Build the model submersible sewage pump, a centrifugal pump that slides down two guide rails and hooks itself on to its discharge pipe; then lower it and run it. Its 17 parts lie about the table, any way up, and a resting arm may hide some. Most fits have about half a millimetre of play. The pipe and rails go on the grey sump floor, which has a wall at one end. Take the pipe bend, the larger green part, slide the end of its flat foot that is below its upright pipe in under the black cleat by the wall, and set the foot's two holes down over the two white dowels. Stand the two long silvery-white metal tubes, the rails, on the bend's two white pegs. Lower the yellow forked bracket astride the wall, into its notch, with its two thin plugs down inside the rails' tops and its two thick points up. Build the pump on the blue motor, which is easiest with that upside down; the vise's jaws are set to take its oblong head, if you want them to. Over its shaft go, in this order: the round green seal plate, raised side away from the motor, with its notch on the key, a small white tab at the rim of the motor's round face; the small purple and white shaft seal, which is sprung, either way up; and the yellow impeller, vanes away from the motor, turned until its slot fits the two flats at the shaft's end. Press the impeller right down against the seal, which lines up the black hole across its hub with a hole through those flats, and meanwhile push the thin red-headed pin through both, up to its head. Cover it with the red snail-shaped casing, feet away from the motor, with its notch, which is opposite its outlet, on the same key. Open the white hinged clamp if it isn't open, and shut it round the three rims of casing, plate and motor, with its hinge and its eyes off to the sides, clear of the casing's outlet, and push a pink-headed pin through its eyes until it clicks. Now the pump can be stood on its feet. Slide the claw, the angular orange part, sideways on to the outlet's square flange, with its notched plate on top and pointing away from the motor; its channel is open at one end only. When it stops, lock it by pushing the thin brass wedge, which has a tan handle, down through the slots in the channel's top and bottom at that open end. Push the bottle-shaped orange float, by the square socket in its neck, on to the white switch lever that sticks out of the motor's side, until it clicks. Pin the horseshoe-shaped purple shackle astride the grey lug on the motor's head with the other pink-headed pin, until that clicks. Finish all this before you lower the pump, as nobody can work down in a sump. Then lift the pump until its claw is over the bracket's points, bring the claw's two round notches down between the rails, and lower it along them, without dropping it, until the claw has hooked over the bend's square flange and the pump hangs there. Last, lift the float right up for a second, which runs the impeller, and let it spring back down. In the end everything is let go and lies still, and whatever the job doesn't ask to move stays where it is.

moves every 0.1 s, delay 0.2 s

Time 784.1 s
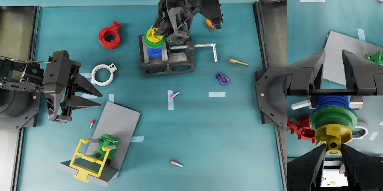C577 R506630329449586497508501400018 L468629275573567486491489401021

R502507500 L494510499512517507495
R502507500 L494510499511517506500
R502507500 L494510497510518506500
R502507500 L494510497509518507500
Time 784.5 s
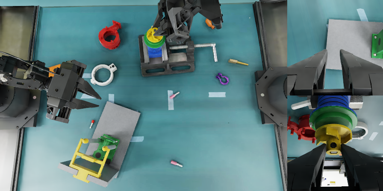C577 R506630329449586497508501400018 L466632275565574483472502404016

R502507500 L494510497509518507500
R502507500 L493509498508519507500
R502507500 L493509498508520506500
R502507500 L494509498507519506500
